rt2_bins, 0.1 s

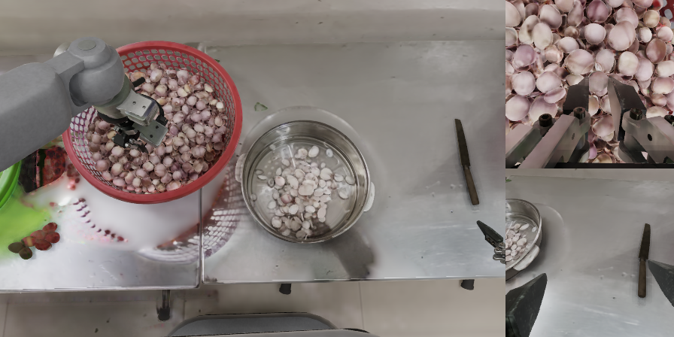R 294 -456 211, 75 31 -59, 37 -93 -3, 88. L 480 219 109, -5 -9 -99, -87 49 0, 16. Camera 114 1 1040, 32 -1 -95, -2 -100 0

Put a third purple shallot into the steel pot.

0 128 128 128 128 128 128 0 128 128 127 128 128 128 235
